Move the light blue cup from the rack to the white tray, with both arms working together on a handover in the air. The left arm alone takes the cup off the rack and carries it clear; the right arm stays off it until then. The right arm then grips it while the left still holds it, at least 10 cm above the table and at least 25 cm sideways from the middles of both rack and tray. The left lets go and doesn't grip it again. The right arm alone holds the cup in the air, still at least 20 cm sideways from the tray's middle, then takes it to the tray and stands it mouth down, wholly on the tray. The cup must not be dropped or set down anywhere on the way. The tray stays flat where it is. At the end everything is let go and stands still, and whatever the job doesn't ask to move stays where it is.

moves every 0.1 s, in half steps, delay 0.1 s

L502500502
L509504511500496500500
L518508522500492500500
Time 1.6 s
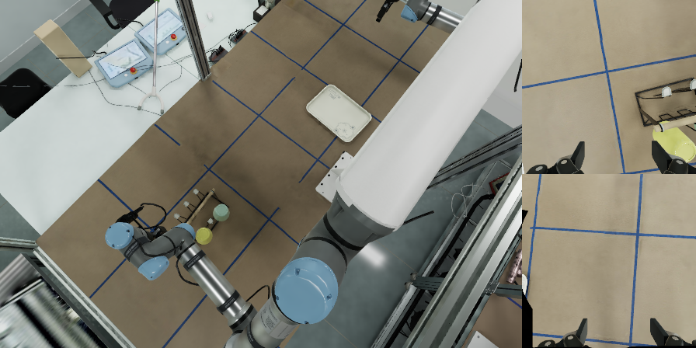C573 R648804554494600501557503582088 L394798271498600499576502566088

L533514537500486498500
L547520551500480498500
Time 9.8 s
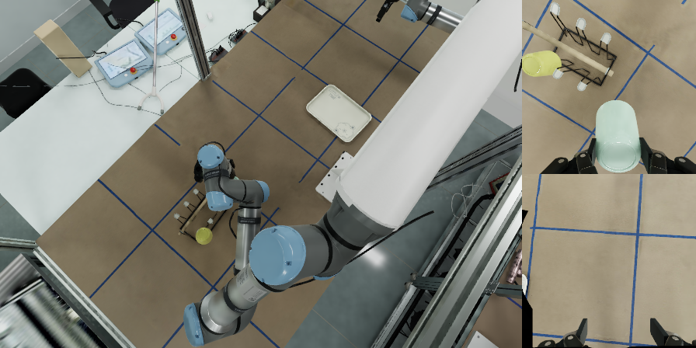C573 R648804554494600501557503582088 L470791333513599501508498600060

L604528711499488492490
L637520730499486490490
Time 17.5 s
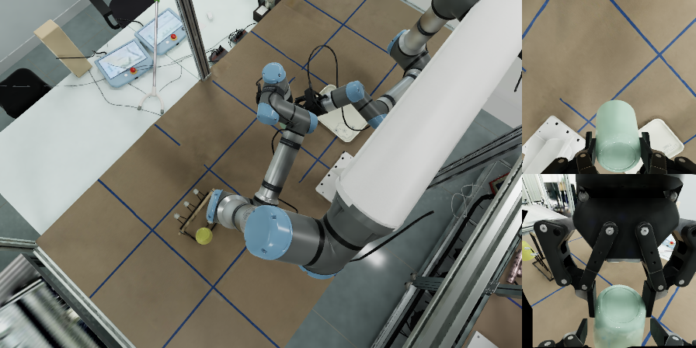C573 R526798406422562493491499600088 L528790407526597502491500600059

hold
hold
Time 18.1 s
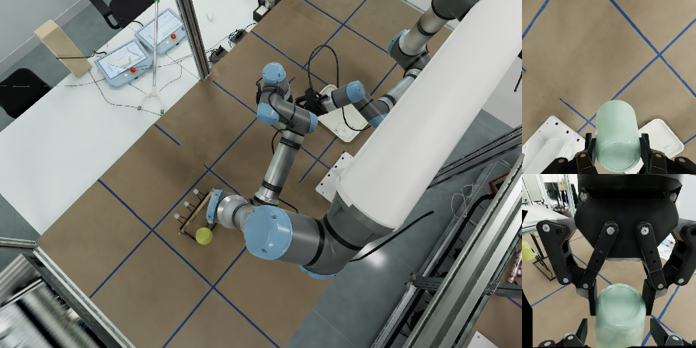C573 R526798406422562493491499600088 L528790407526597502491500600059

R498500500502500500460
R498500500502500500460
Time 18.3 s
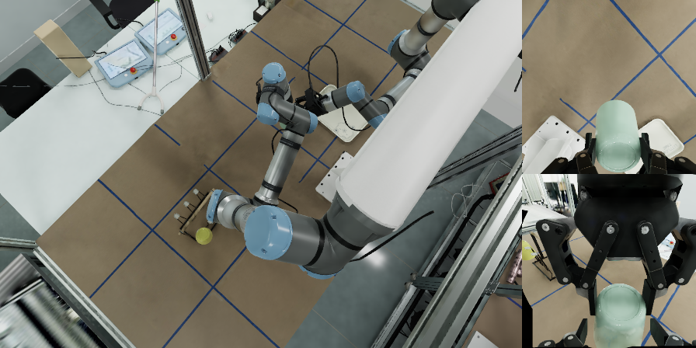C573 R526798406422562493491499600088 L528790407526597502491500600059

hold
R500500500500500500460
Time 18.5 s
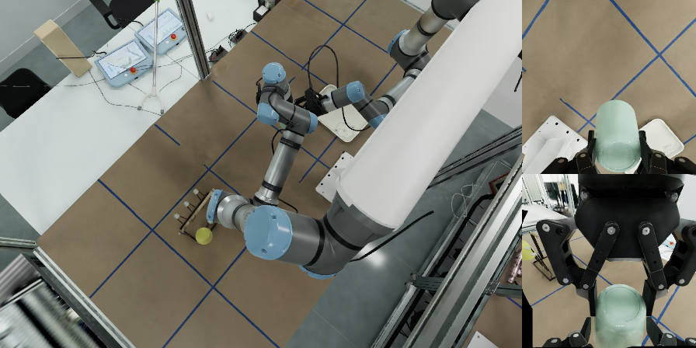C573 R526798406421562493491499600074 L528790407526597502491500600059

R500500500500500500460
R500500500500500500460
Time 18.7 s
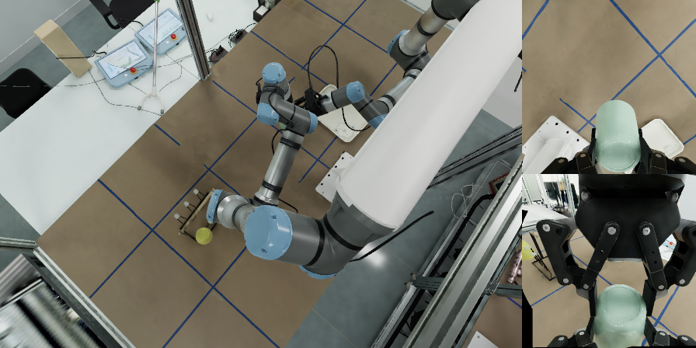C573 R526798406421562494491499600069 L528790407526597502491500600059

R500500500500500500460 L502500500500500500529
L500500500500500500529
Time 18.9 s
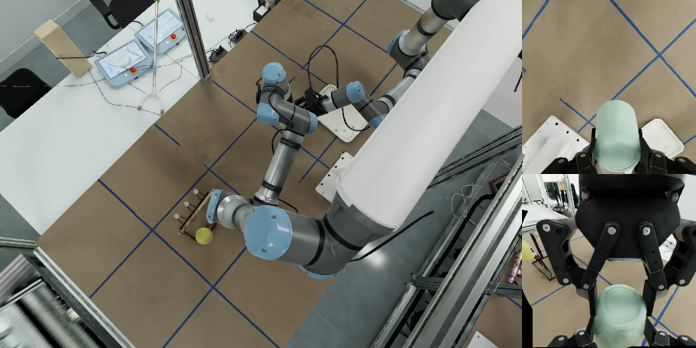C573 R526798406421562494491499600069 L528790407526597502491500600059

L498486500500500500529
L494474499500500500529
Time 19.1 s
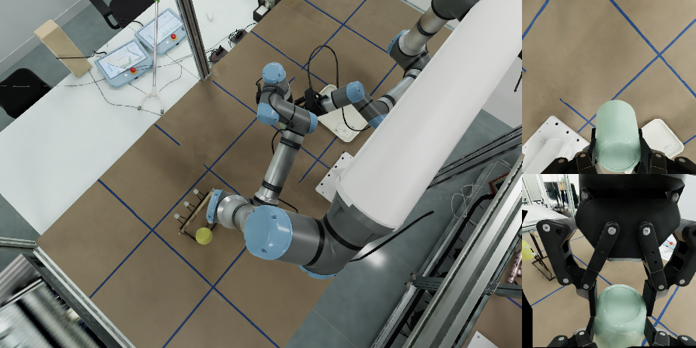C573 R526798406421562494491499600069 L528790407526597502491500600059

L484436498500500500529
L474404500500500500515
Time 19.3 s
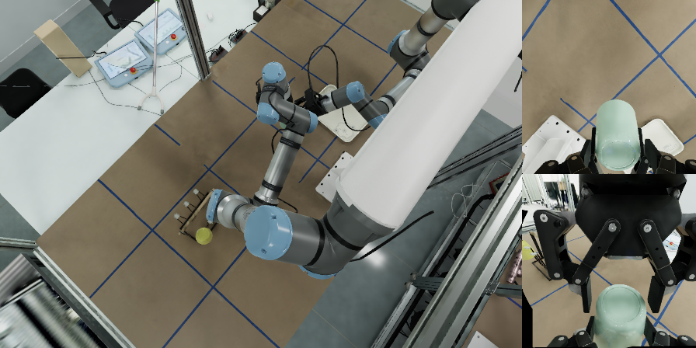C573 R526798406421562494491499600069 L527789407526597502491500600081

L470388499
L468382497
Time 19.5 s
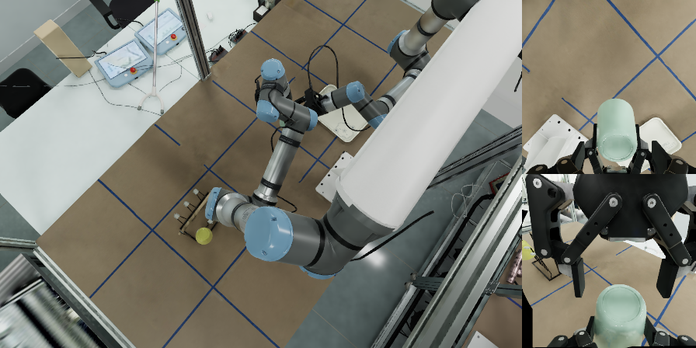C573 R526798406421562494491499600069 L526784407526597502491500600088

L476410498
L484438498
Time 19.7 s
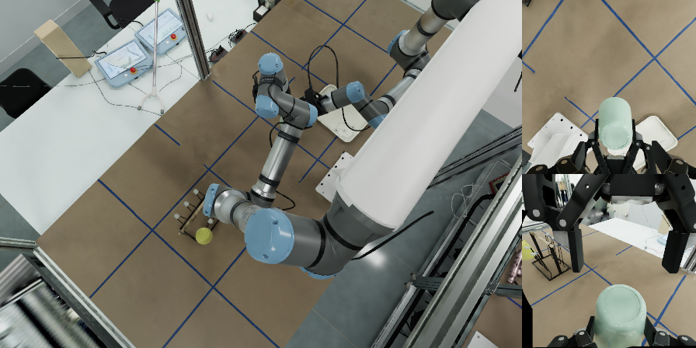C573 R526798406421562494491499600069 L524777407526597502491500600088

L492464499
L496482500
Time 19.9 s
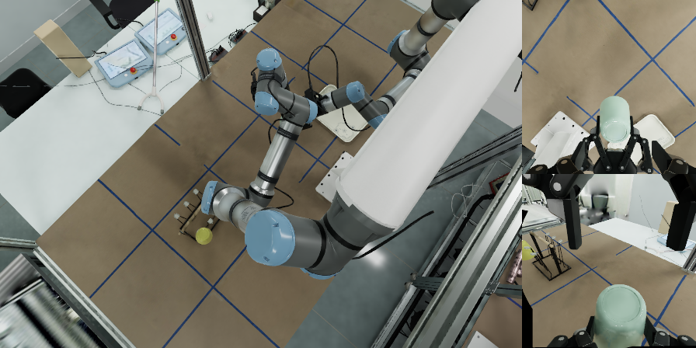C573 R526798406421562494491499600069 L523772407526597502491501600088

L498490500
L498494500
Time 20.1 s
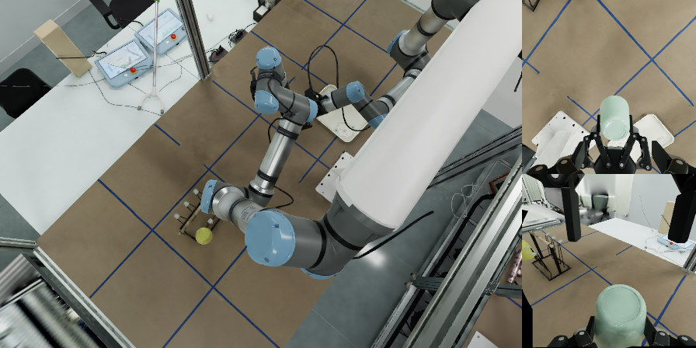C573 R526798406421562494491499600069 L523771407526597502491501600088

hold
hold
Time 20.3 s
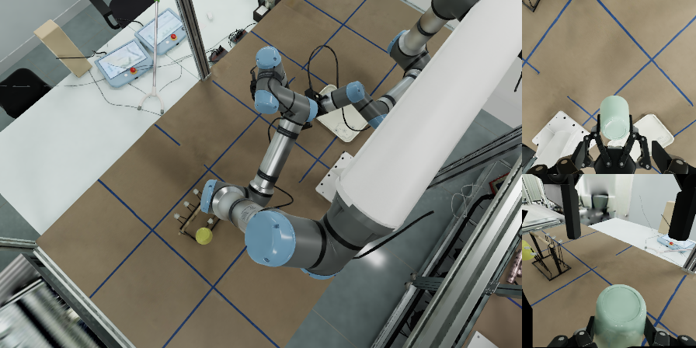C573 R526798406421562494491499600069 L523770407526597502491500600088

hold
hold
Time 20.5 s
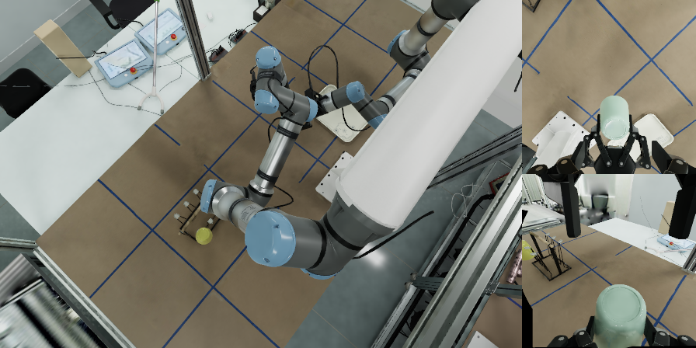C573 R526798406421562494491499600069 L522770407526597502491500600088

hold
R510514503
R533552515500506498490
R573608535498510498490
R623666560498518496490
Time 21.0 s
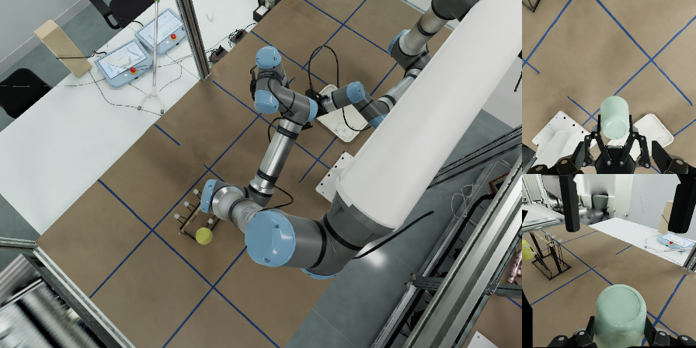C573 R527800407422562494491499600069 L522770407526597502491500600088

R676710591498522498490
R651674579498520498490
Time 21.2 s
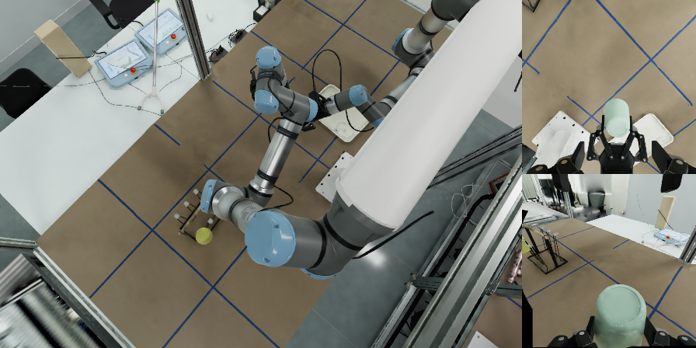C573 R536812411422562497496499600069 L522770407526597502491500600088

R689684605498522500490
R643630580498516500490
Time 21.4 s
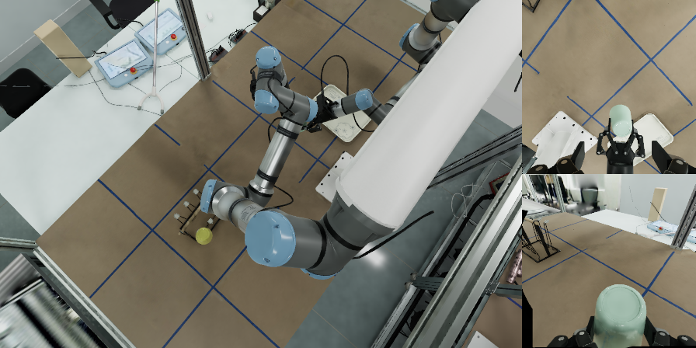C573 R546824416422563500500500600069 L522770407526597502491500600088

R683640608500518500490
R716640637500520502490
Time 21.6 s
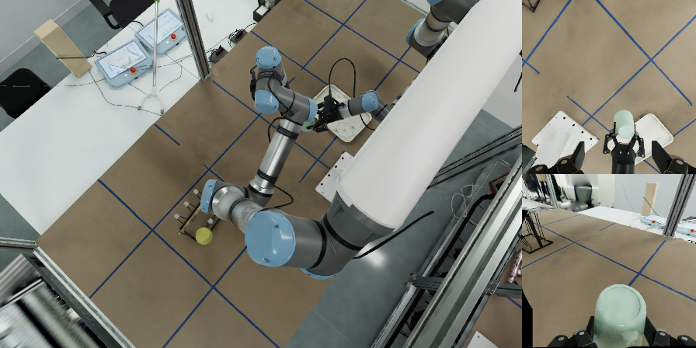C573 R554831420422563502503500600069 L522770407526597502491500600088

R680610616500516502490
R700600638500516502490
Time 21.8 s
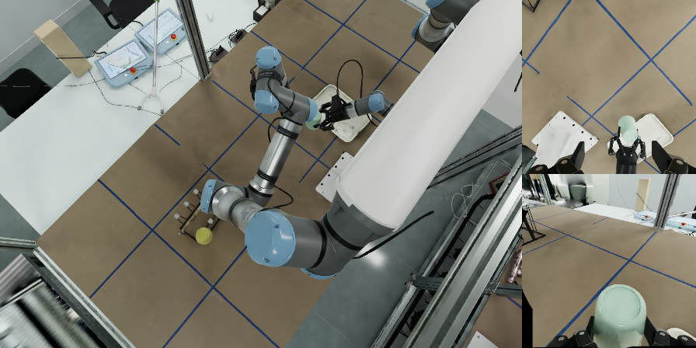C573 R565839427422563505507500600069 L522770407526597502491500600088

R697580646500516504490
R687564647500514504490
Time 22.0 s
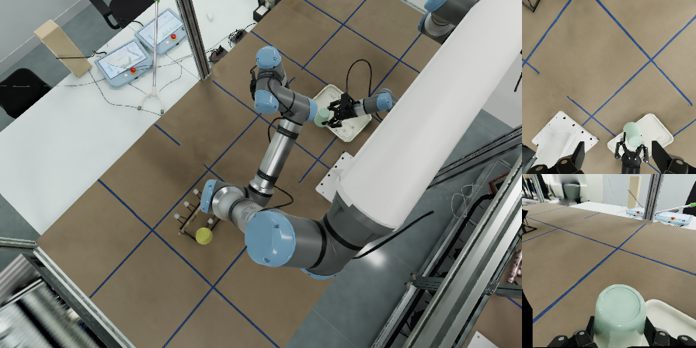C573 R577845435422562508510500599069 L522770407526597502491500600088

R653544625502512504490
R604526588502508502490
